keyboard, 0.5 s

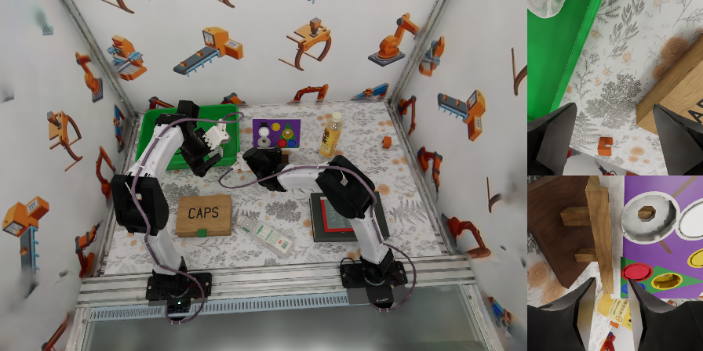R 30 875 636, 3 47 88, 3 -88 47, 33. L -244 814 551, 17 96 23, 54 10 -84, 81. Camera 950, -2 85 52, 100 2 0

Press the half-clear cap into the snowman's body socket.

R> f1 w1 L> r1
